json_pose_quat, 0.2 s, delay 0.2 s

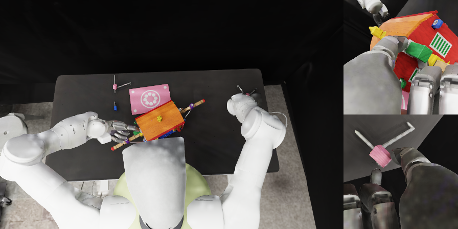R 561 -466 62, 52 -2 -85, 20 97 10, 28, tips -41 -74 199, -38 -108 198, -20 -74 103, 1 -77 96, 20 -84 87. L 356 115 147, -28 -96 -9, 8 7 -99, 26, tips -45 75 198, -42 108 198, -20 74 102, 0 76 96, 18 82 86. Camera 58 -20 1217, 33 -2 -94, -3 -100 1
{"right": {"position": [0.561, -0.466, 0.062], "rotation": [0.270, 0.112, 0.956, 0.023], "gripper": 0.028, "thumb": [-0.041, -0.074, 0.199], "index": [-0.038, -0.108, 0.198], "middle": [-0.020, -0.074, 0.103], "ring": [0.001, -0.077, 0.096], "little": [0.020, -0.084, 0.087]}, "left": {"position": [0.356, 0.115, 0.147], "rotation": [0.077, -0.126, -0.727, 0.671], "gripper": 0.026, "thumb": [-0.045, 0.075, 0.198], "index": [-0.042, 0.108, 0.198], "middle": [-0.020, 0.074, 0.102], "ring": [0.000, 0.076, 0.096], "little": [0.018, 0.082, 0.086]}}

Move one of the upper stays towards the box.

{"right": {"position": [0.564, -0.466, 0.057], "rotation": [0.270, 0.113, 0.956, 0.022], "gripper": 0.029, "thumb": [-0.041, -0.075, 0.199]}, "left": {"position": [0.355, 0.116, 0.147], "rotation": [0.078, -0.126, -0.727, 0.671], "gripper": 0.028, "thumb": [-0.044, 0.076, 0.198]}}
